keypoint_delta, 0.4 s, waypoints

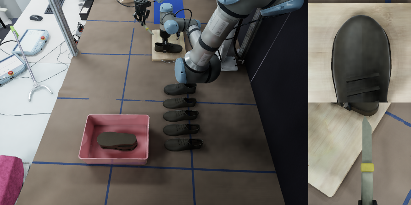R -85 933 1361, 13 97 -22, -86 0 -51, 17. L 69 998 1163, 0 100 1, 0 1 -100, 63. Camera 1031, 0 82 57, 100 1 0

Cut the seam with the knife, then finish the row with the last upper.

R500500500485500492514500509 L459475500565491487565492510
